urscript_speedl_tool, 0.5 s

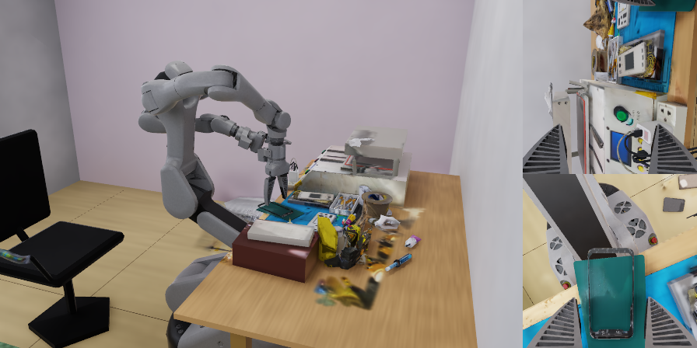R 59 752 1758, 0 100 0, 73 0 68, 88. L 103 646 2018, 88 36 -30, -34 93 12, 119. Camera 805, 0 34 94, 100 0 0

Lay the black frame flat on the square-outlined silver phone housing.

speedl(in_tool([0.000, 0.001, 0.054, 0.00, 0.00, 0.00]), a=5) # right
rq_move(78) # right
speedl(in_tool([0.000, 0.000, 0.000, 0.00, 0.00, 0.00]), a=5) # left
rq_move(3) # left
